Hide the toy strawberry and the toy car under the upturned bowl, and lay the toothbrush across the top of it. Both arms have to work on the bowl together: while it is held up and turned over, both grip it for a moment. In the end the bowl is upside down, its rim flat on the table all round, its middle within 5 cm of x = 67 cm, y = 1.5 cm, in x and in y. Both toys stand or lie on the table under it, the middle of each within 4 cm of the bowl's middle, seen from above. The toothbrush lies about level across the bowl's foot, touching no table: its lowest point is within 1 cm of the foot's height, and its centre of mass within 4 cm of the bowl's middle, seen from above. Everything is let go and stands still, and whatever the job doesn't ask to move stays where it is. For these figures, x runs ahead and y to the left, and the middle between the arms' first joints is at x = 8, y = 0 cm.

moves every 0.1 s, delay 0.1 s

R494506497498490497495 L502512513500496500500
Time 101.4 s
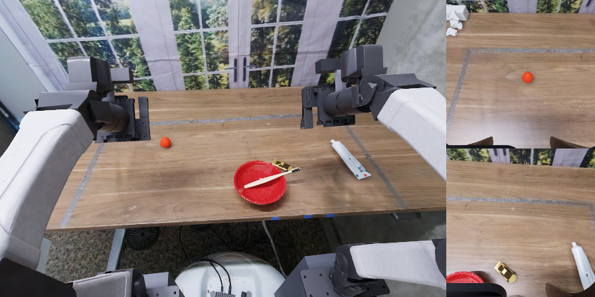C546 R565601367491568573599500513074 L442600353493568573600500509074

R489512494495480493495 L505524526500492500500
R482520490492468490492 L507541542500487499500
R477528486489461487495 L508557551499483499500
R474534483486456485490 L506563554499480499494
R472536480485453484500 L504560555501478499494
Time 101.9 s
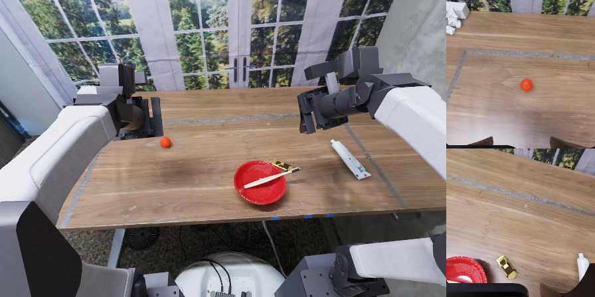C546 R560606366477573564590491543059 L446613368486569571598501519070

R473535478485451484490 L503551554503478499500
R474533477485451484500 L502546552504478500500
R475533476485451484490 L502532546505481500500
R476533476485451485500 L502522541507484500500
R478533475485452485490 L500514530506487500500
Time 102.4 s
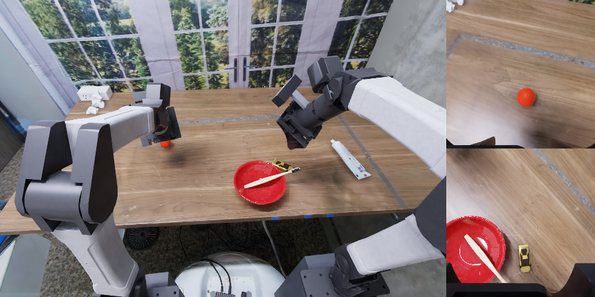C546 R550616361463587534549487586039 L449633385471569566592501539068

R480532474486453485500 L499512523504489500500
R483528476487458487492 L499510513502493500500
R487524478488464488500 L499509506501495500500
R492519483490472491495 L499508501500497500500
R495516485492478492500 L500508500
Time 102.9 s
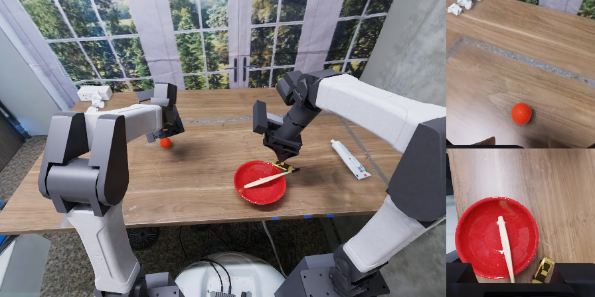C546 R542624356467594506501494600031 L448633391467566567589498546068

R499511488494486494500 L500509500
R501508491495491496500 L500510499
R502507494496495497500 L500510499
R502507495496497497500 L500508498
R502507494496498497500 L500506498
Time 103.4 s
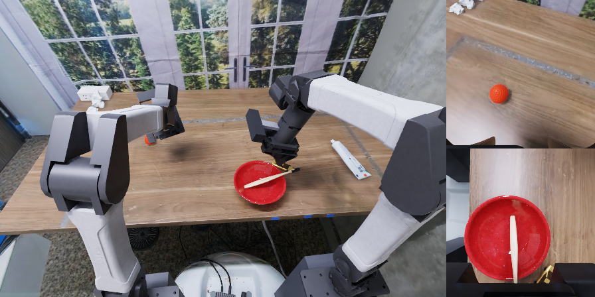C546 R542625354469595501490496599028 L448635392466566567588499547068

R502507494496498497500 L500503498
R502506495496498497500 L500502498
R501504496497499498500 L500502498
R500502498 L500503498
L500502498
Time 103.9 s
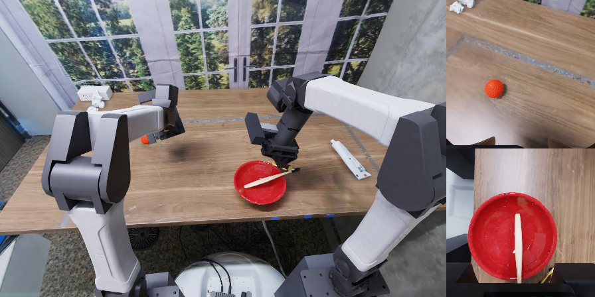C546 R542627353472596496489501599028 L448635392465566567588499547068

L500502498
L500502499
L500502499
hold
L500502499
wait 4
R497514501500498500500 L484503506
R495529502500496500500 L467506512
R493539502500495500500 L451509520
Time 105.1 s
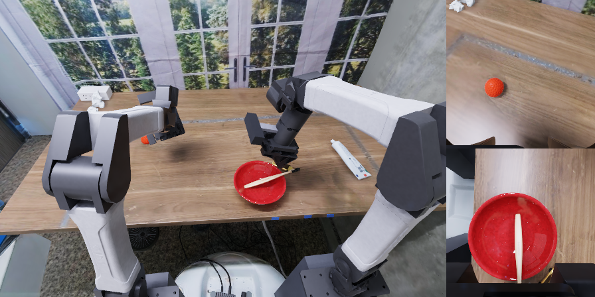C546 R541629353471596497488500599028 L446637392465567566588499547068

R493543501500495500500 L440507525
R493536503501497501500 L452504530503503501500
R493529504503498501500 L468501534505505501500
R493524504503498502500 L484503533505506501500
R494522502 L493506532505506500500
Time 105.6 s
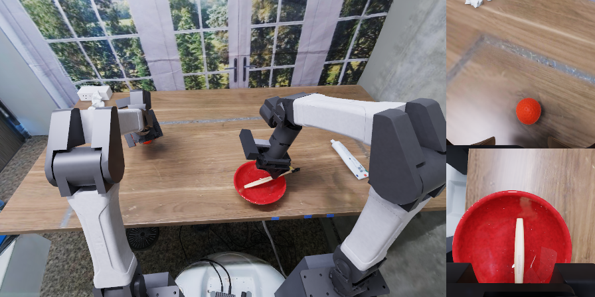C546 R539642353472596495484501599028 L426646398463569562586502550068

R496519501 L494506527505504500500
R497517500 L493504524505503500500
R498513499 L492500521505502500500
R499510498 L491496521505502500500
R500508497 L491494520505502501500
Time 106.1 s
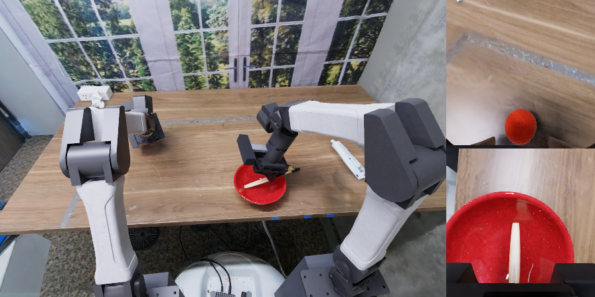C546 R538645354471596496483499599028 L425654403465569563588501548068

R501507495 L492493519505502501500
R502507495 L494492515505502501500
R502506495 L495492512504501500500
R500503497 L495491510503501500500
L496491509
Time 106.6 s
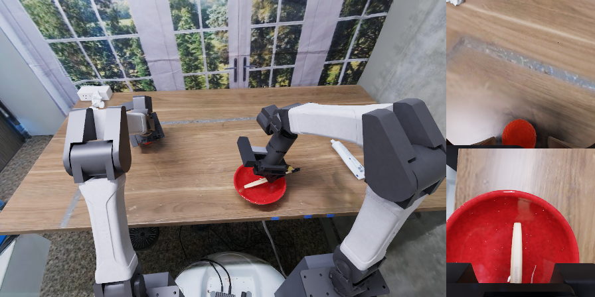C546 R538647353472596496483500599028 L425654406465568564588501547068

L496491508
L496491508
L496492506
L497495504
L499499501
